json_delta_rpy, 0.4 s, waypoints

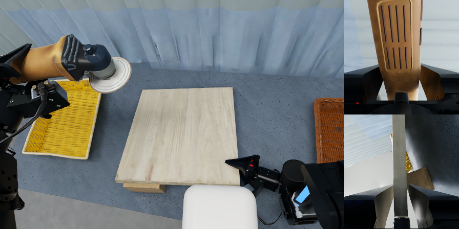R 336 -51 119, 37 92 -14, -34 0 -94, 23. L 414 311 565, 99 -16 -2, 2 1 100, 49. Camera 139 -18 881, 43 18 -88, 6 -98 -17

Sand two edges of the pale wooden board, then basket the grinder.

{"right": {"position": {"x": 1.0, "y": 0.1, "z": 2.1}, "rotation": {"roll": 0.4, "pitch": 0.1, "yaw": 0.1}, "grip": 0.00}, "left": {"position": {"x": 0.0, "y": -0.2, "z": 0.2}, "rotation": {"roll": 0.3, "pitch": 0.2, "yaw": 0.3}, "grip": 0.07}}
